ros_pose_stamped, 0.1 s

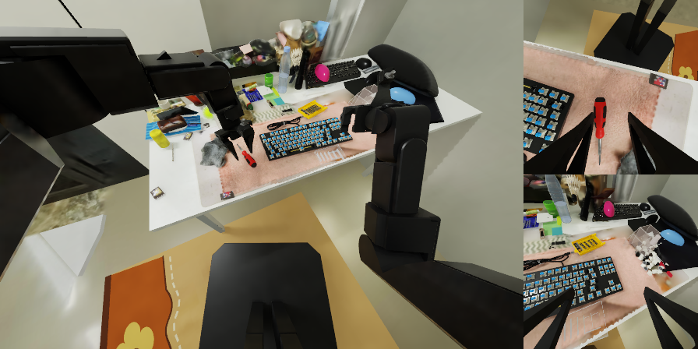R 601 -279 146, 82 -11 -56, -4 -99 13, 99. L 515 83 73, -41 -29 -86, -57 82 0, 48. Base. Camera 219 26 447, 50 0 -86, -1 -100 0
right_pose: {position: {x: 0.6009, y: -0.2790, z: 0.1463}, orientation: {x: 0.883, y: 0.015, z: 0.463, w: 0.068}}
right_gripper: {position: 0.0993}
left_pose: {position: {x: 0.5148, y: 0.0833, z: 0.0735}, orientation: {x: 0.289, y: -0.921, z: 0.078, w: 0.249}}
left_gripper: {position: 0.0484}
base: {forward: 0.0000, left: 0.0000, turn_left: 0.000}

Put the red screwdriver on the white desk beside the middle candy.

right_pose: {position: {x: 0.6009, y: -0.2788, z: 0.1462}, orientation: {x: 0.883, y: 0.014, z: 0.463, w: 0.068}}
left_pose: {position: {x: 0.5148, y: 0.0835, z: 0.0735}, orientation: {x: 0.290, y: -0.921, z: 0.079, w: 0.249}}
base: {forward: 0.0105, left: 0.0018, turn_left: -0.010}
